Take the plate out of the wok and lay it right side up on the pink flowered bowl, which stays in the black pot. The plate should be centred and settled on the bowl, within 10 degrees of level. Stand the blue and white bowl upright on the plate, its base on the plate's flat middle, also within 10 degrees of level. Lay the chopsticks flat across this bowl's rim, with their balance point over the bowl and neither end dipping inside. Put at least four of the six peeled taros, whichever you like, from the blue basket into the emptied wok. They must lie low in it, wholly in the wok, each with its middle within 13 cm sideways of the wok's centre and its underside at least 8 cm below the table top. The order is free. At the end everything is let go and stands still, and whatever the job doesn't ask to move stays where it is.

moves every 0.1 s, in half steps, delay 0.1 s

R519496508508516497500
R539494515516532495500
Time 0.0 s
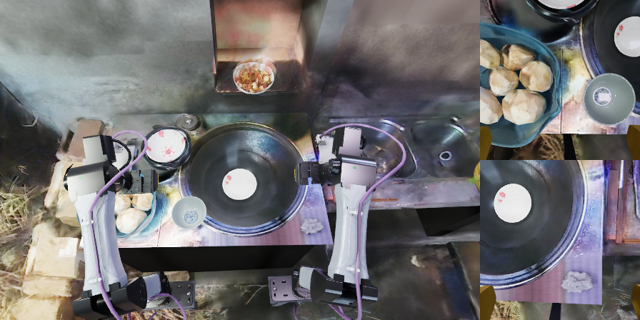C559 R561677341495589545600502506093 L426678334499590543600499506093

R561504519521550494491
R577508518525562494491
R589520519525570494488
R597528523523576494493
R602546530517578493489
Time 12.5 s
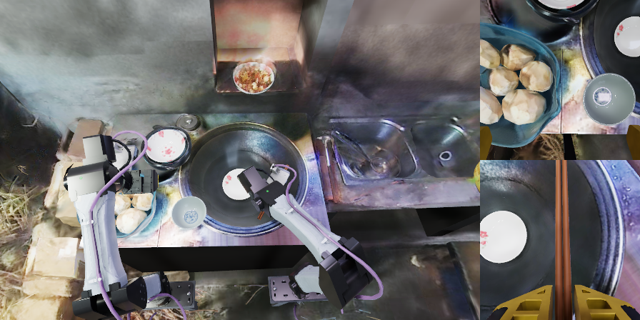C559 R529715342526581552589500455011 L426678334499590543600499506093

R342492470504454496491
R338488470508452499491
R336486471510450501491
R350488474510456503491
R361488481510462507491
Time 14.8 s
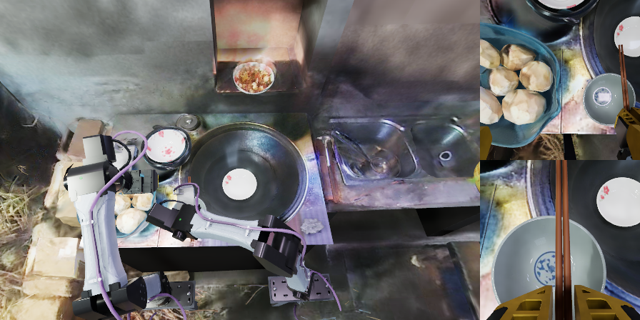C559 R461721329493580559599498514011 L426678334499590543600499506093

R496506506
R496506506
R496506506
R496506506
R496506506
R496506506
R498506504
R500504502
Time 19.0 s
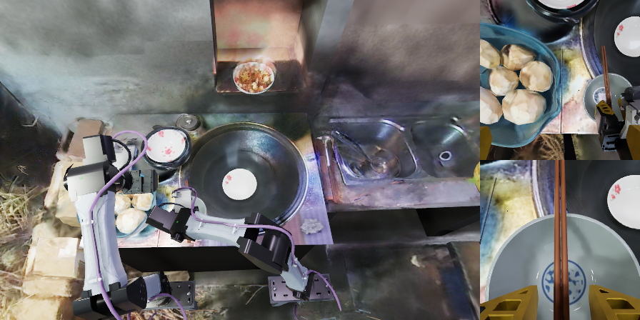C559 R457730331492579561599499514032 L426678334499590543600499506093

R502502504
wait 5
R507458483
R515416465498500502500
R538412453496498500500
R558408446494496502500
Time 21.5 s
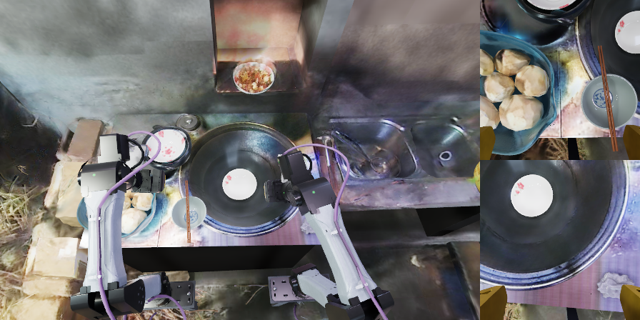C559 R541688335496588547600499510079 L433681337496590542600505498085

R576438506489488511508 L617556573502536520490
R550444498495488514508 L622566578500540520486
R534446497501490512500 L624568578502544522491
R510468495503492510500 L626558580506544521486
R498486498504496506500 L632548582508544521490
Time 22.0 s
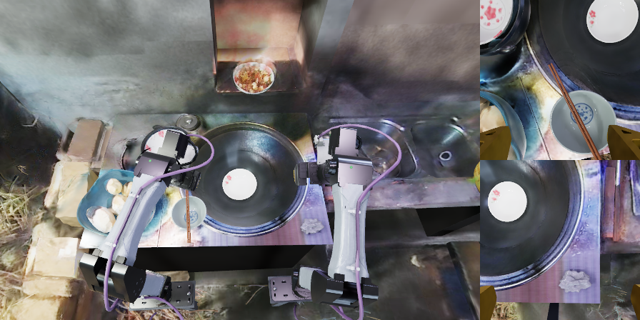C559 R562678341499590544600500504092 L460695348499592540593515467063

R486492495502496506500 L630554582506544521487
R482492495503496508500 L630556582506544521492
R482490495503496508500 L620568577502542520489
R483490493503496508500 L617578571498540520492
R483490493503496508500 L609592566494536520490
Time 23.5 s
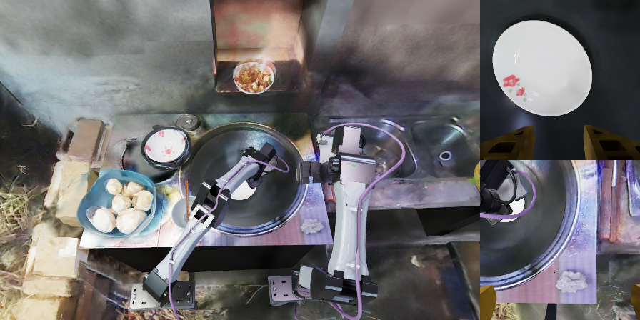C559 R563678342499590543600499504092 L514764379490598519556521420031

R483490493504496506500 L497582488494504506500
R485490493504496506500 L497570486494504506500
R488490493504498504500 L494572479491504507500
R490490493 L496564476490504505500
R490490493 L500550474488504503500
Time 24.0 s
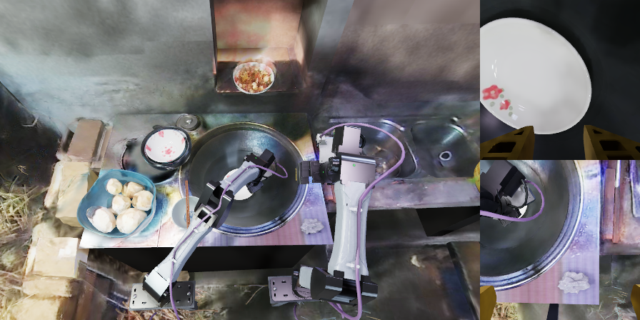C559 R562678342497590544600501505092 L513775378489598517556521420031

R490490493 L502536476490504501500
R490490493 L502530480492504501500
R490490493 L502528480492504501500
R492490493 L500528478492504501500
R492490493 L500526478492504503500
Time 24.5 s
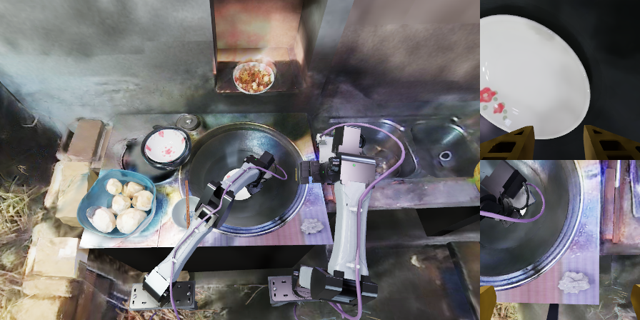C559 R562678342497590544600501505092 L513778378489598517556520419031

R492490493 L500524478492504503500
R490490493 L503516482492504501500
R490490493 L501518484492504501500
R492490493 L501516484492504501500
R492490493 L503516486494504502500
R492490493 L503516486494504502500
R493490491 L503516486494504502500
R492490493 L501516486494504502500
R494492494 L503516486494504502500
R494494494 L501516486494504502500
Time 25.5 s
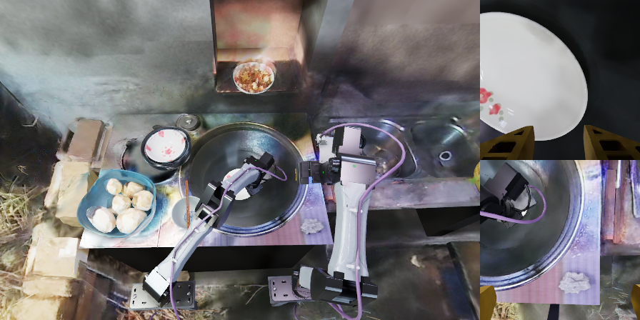C559 R562678341497590544600501505092 L513779377489598516555519419031

R494494494 L501516486494504502500
R494494494 L501516486494504502500
R494494496 L501516486494504502500
R494494496 L501516488494502502500
R496496496 L499516488494502502500
R496496496 L499512492
R496496496 L498504494
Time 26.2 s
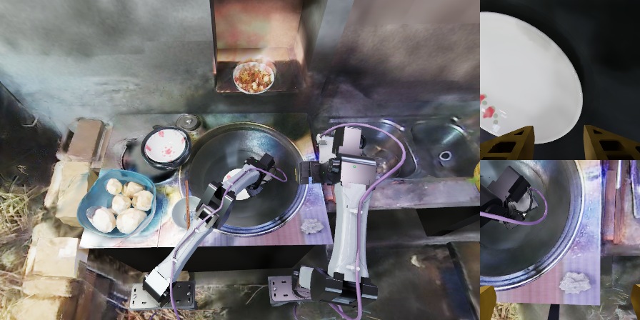C559 R562678341497589545600501505092 L514780376489598514554518418031

R496496496 L498500496
R496496496 L498500496
R496496496 L498500496
R496496496 L498500496
R496498498 L498500496
L498500496
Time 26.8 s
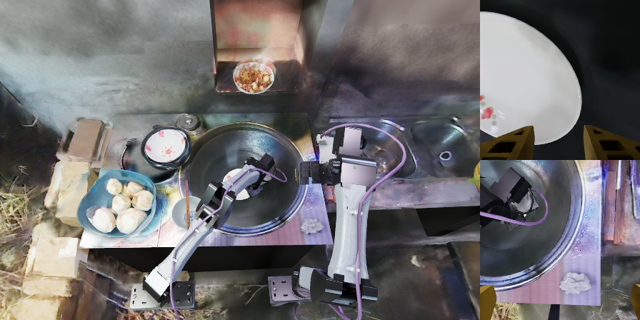C559 R562677341496589545600501505092 L514781376489598514554518418031

L498500496
L498500496
L498500496
L496500494
L495502492
L495502492
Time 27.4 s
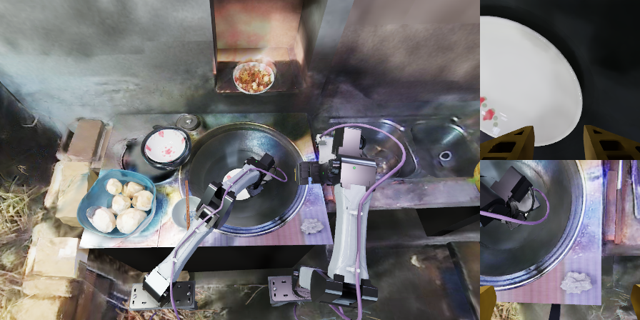C559 R561677341496589545600502505092 L514780377490598515554518418031

L495502492
L493520487
L493536481
L492552477
L494554479
L499542490
L500534500
L500532502
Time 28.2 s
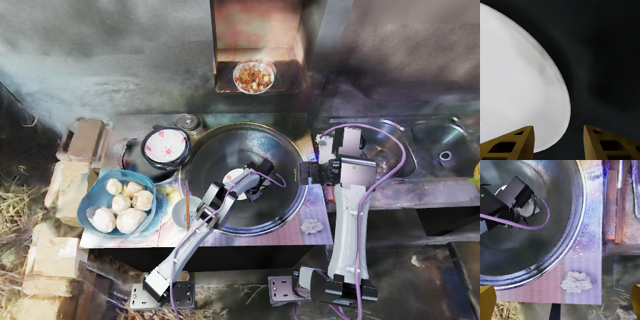C559 R561677341496589545600502505092 L513787373488599512553517417031

L498528500
L494528500
L494526502
L496522504
L494524506
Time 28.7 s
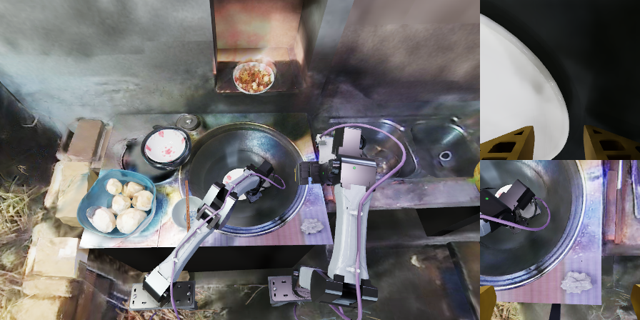C559 R561677341496589545600502505092 L513791373488599512553517417031

L495522508
L497516512
L497514510
L497514508
L498514506
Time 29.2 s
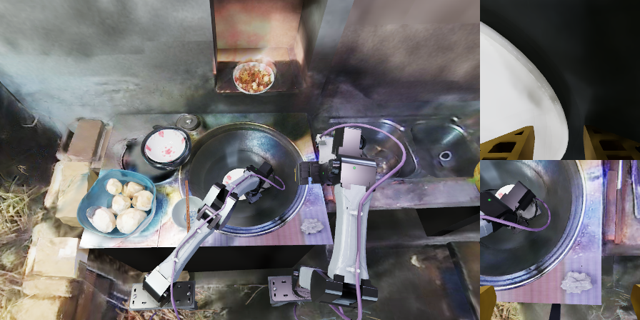C559 R561677341496589545600502505092 L513792373488598512553517417030

L496514506
L496514504502498500469
L496514504502498500469
L496510504502498500488
L494510506502498500492
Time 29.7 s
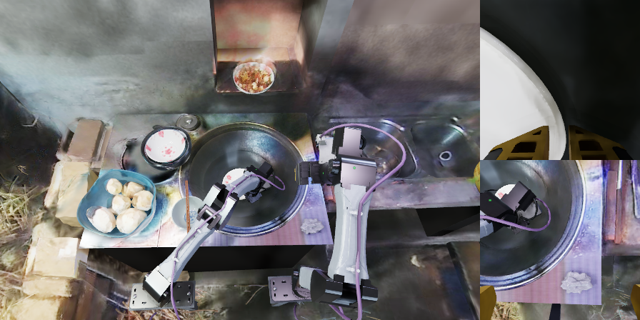C559 R561677341496589545600502505092 L513793373488598513553517417009

L494510506502498500492
L494510506502498500492
L492510505
L492510505
L494510504
L494510502
L494510504
L494510504
L494510504
L496510502
L496510502
L496510502
L496510502
L496510502
L496510502
L491460511510496505492
L484410521519494511492
L479380508517494515492
L478350502517494519492
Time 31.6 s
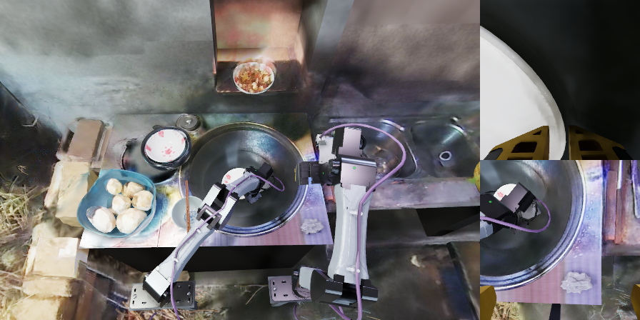C559 R561677341496589545600502505092 L512793373485598515552521417009

L479324506519492517492
L480314502519492519493
L474298496520492522494
L466284493522494526500
L466250495530494526500
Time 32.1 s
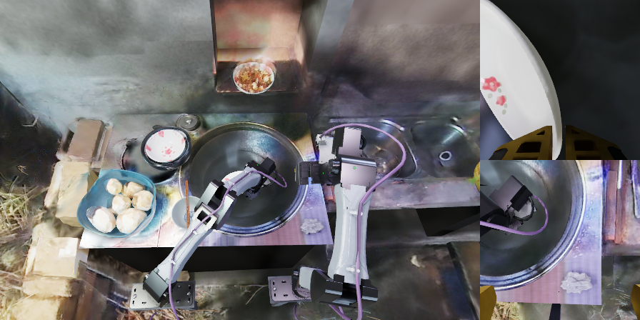C559 R561677341496589545600502505092 L509775373477595520551529419004

L466222503536494525500
L466208503538496525496
L463204505540498523496
L455212511545500519496
L443220514547502518496
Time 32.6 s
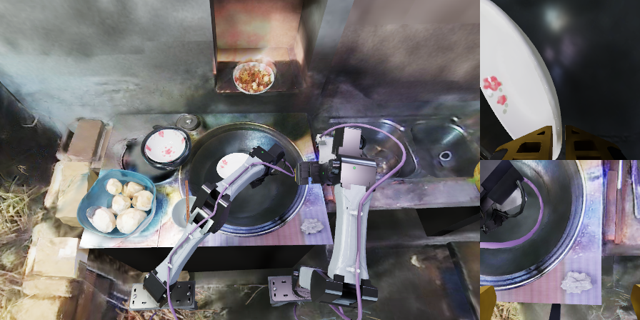C559 R561677341496589545600502505092 L509741375469589533547545424004

L416244520545502517496
L396260528545502517496
L363284534543500515496
L336298548543496511496
L318334550539496509496
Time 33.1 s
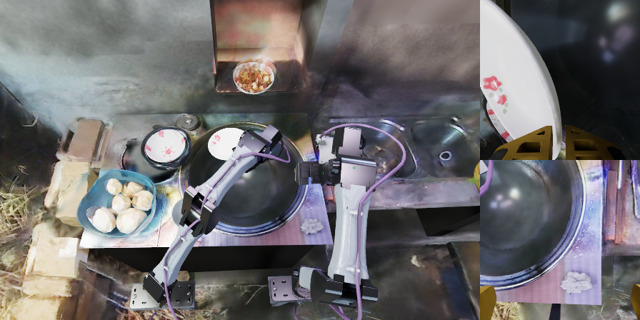C559 R561677341496589545600502505092 L498712379466581547542558430004

L319358552538496503496
L326386543534496505496
L337400538532498502496
L367406536532500500496
L391404534532500498496
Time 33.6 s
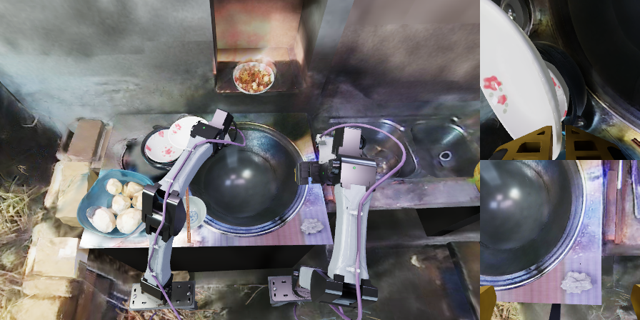C559 R561677341496589545600502505092 L461706386460579547542561433004

L417400534536502499496
L431402531538502499496
L436410525536502499496
L432412525536500499496
L433424515534496501496
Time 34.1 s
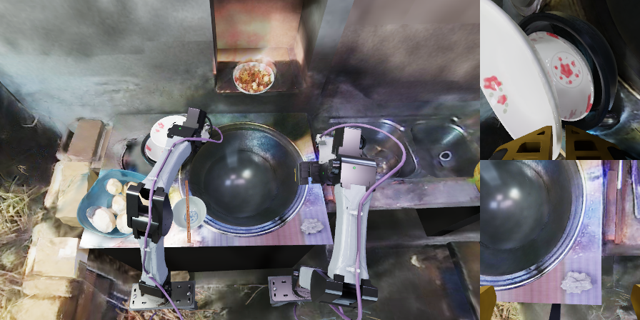C559 R561677341496589545600502505092 L445709390460578547542562434004

L440434503530494502496
L463442507524496502496
L483446517522498502496
L494430524526498500496
L494430522526498500496
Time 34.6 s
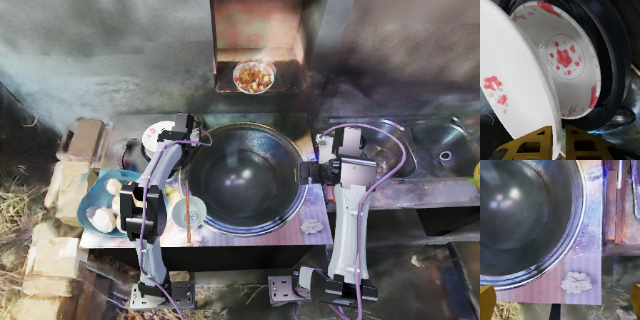C559 R561677341496589545600502505092 L437715388459579545543560433004

L492430519526498502496
L493430517524496502496
L493432515524496502496
L491432515524496502496
L491432515524496502496
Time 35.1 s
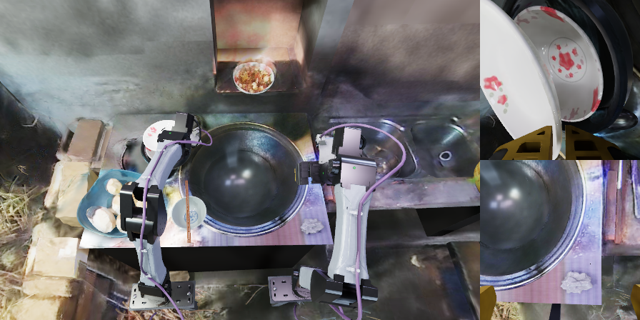C559 R561677341496589545600502505092 L437715389459579546543561433004

L491432515524496502496
L491432515524496502496
L491432513524496502496
L491432513522496502496
L491432513522496502496
L491430513524496502496
L491430515524496502496
L495456510516496497496
L498484506509496493496
L498482506511496493496
L496478506510494495496
L491464509514494497496
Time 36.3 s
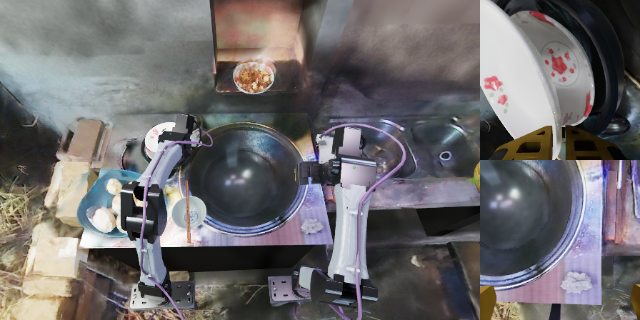C559 R561677341496589545600502505092 L438718389462581544543558431004

L489452511518492499496
L489450511518492499496
L489450511518492499496
L487448511518492499496
L487448511518492499496
L487450511518492499496
L489448511518492499496
L489448511518492499496
L489448511518492499496
L489448511518492499496
L489448511518492499496
L489450511518492501496
L491450511518494501496
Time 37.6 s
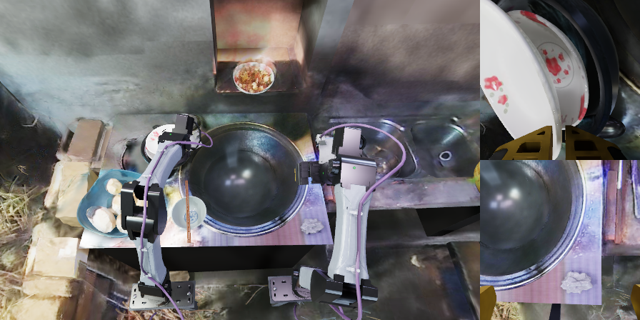C559 R561677341496589545600502505092 L438719388463582544545557431004

L493450512516496501496
L493452512516496503496
L493452510516496503496
L493452512516496503496
L493452510516496503496
L493452510516498503496
L493452510516498503496
L493452510514498503496
L493452508514498503496
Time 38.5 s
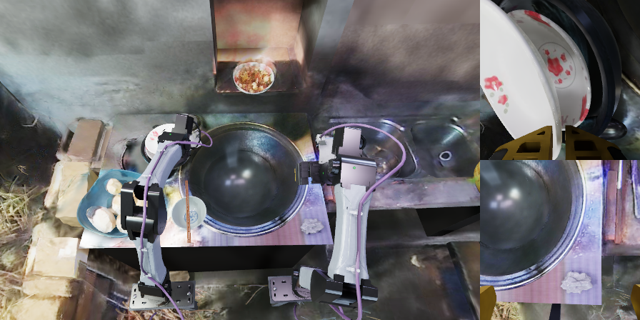C559 R561677341496589545600502505092 L438719389463582544546557432004

L493452508514498503496
L493454508514498503496
L493452508514498503496
L500500500500500500496
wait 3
L498486502504500500496
L493464508512498503496
L493452510514498503496
L493452510514498503496
L493452508514498503496
L493452508514498503496
L493452508514498503496
L493452508514498503496
L493452508514498503496
L493454508514498503496
L493460508512498503496
L495474508510498503496
L497486508
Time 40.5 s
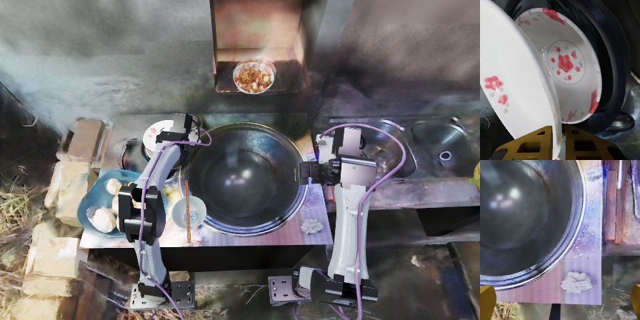C559 R561677341496589545600502505092 L437714389462579547546561435004

L499492508
L500494506
L502494506
L502494506
L502494506
L502494506
L502494506
L502494506
L502494506
L502494506
L502494504
L502494504
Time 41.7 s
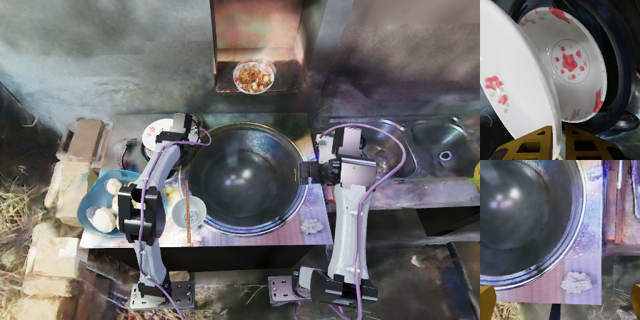C559 R561677341496589545600502505092 L437714389461578548546562436004

L502496504
L502496502
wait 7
L498526498502502504496
L494548494501502510496
L493568489501502512496
L491566485497502514496
L495556490497502512496
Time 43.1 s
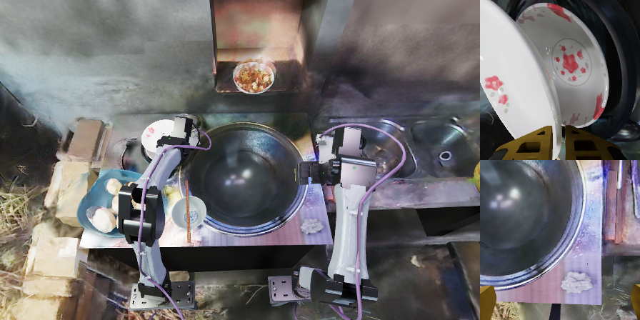C559 R561677341496589545600502505092 L435718389458576550545565439004

L496542496499504510496
L498542494499504510496
L501546490495504510496
L503548488493504508496
L503544488493504508496
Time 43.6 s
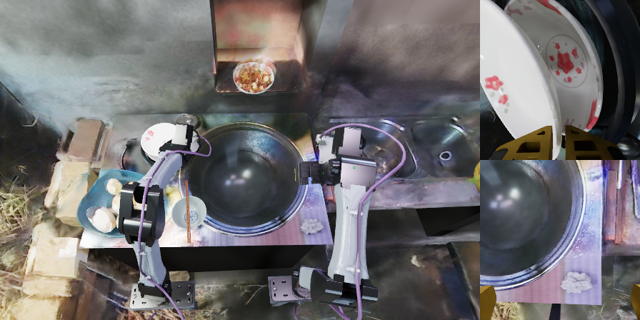C559 R561677341496589545600502505092 L434723389455573552543568441004

L503546488494504506496
L503552486490506505496
L503552486490506505496
L503548486490504505496
L503546486490504505496
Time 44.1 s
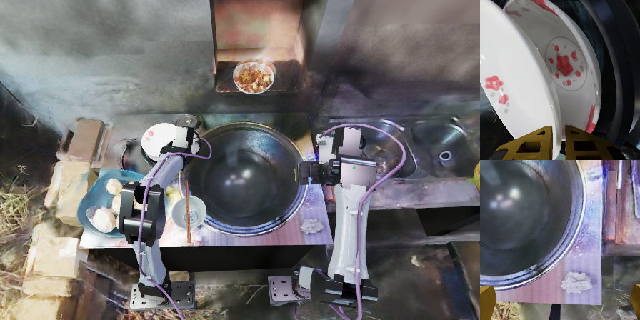C559 R561677341496589545600502505092 L434725390454571553542570442004

L503544484488504505496
L503544484488504505496
L503546482486504505496
L503546482486504505496
L503546482486504505516
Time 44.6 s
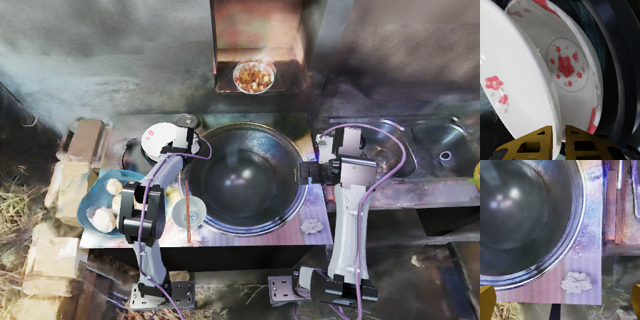C559 R561677341496589545600502505092 L434724390454571554542571443004

L503546482486504505516
L505548482486506505513
L506548480484506503500
L504548478482506501500
L506546480484504499500
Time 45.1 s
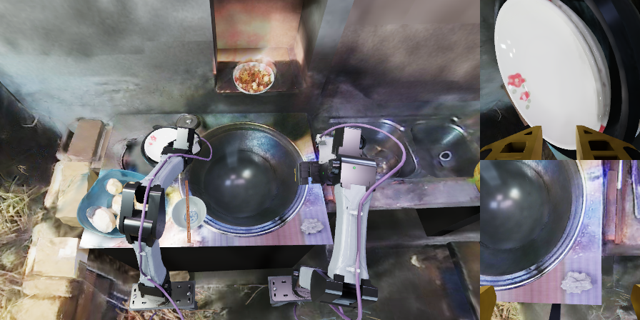C559 R561677341496589545600502505092 L434724390453569555540572444019

L506546480484504499500
L504546478482504499500
L504546478482504499500
L504546478482504499500
L504546478482504499500
L504546478482504499500
L504548478482504499500
L506544478482504499500
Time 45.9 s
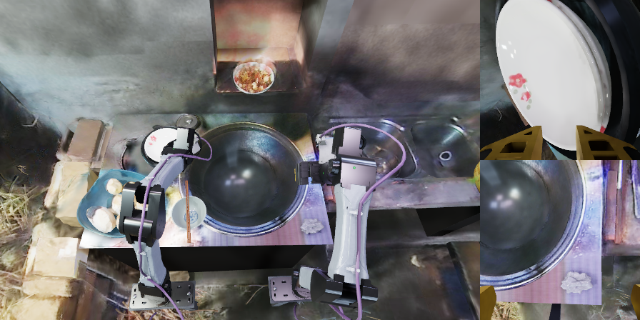C559 R561677341496589545600502505092 L434725390453569555540573444019

L505538482484504499500
L505536484486504499500
L505536484486504499500
L505536484486504499500
L505534486486504499500
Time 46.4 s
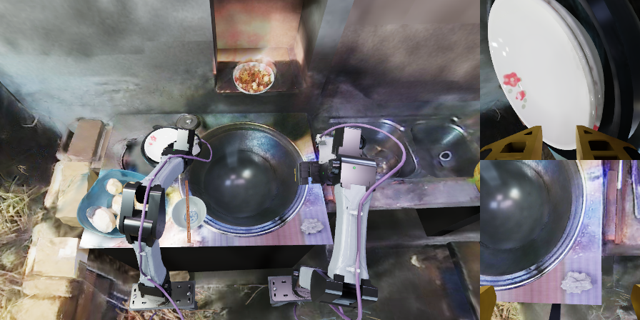C559 R561677341496589545600502505092 L434726390452569554540572443019

L507532488486504499500
L505530488488504499500
L505530488488504497500
L505530488488504497500
L507528488488502497500
L507528488488502497500
L507528490488502497500
L507528490488504497500
L505528490488502497500
L507528490488502497500
L507528490488504497500
L507526488488504497500
L507526490488504497500
L507526490488502497500
L507526490488502497500
L515518465484500499500
L525508440482498499500
